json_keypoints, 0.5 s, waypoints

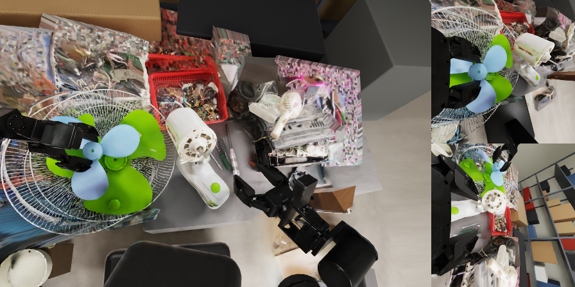R 343 -215 268, 79 45 -43, 38 -90 -23, 82. L 409 220 242, 8 -44 -90, -97 19 -18, 52. Camera 161 11 945, 35 -19 -92, -7 -98 18
{"right": {"points": [248.4, -268.4, 318.9, 323.3, -169.1, 279.6, 362.4, -260.8, 255.9]}, "left": {"points": [399.8, 272.0, 349.2, 374.3, 226.6, 235.2, 444.1, 212.7, 248.1]}}

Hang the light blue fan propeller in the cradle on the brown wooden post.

{"right": {"points": [369.7, -305.6, 430.7, 409.5, -187.4, 392.5, 473.1, -262.4, 364.0]}, "left": {"points": [433.0, 219.7, 431.7, 437.8, 157.0, 328.3, 465.5, 148.7, 339.3]}}
